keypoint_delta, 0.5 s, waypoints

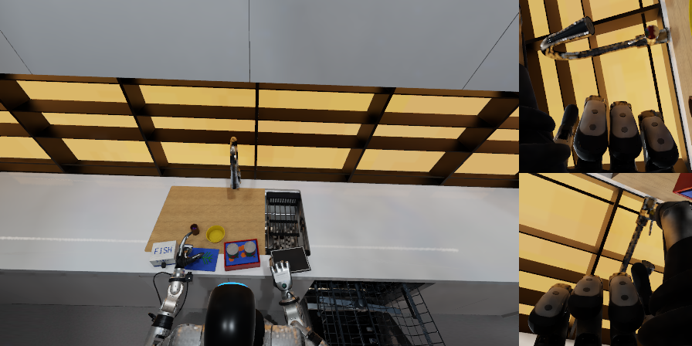R 88 847 328, -19 56 81, 24 82 -52, 41, tips -8 -68 143, -7 -124 145, 3 -82 91, 19 -84 92, 32 -91 85. L -231 812 389, 82 -23 52, -56 -15 81, 82, tips -13 51 139, -15 155 138, 6 89 85, 19 95 84, 32 100 78. Camera 963, 2 71 71, 100 -3 0

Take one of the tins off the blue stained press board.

R454461577474577447520559398t498507500i497493500 L500500500
